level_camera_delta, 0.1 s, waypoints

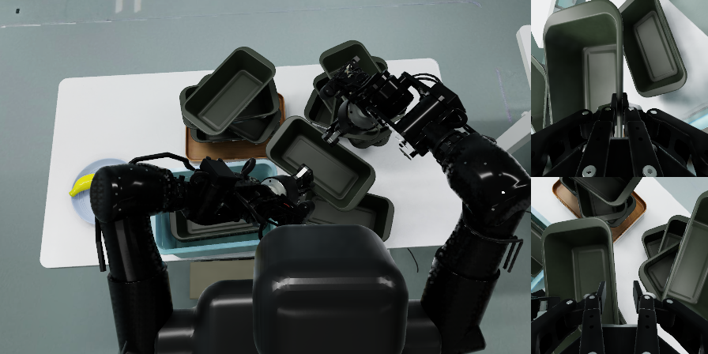R 146 922 438, -21 95 24, 68 -3 74, 38. L 89 998 326, 53 77 37, -49 63 -60, 8. Camera 1227, -1 94 33, 100 1 0

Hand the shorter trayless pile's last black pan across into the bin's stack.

R540560450502486500501 L420480430472468509492
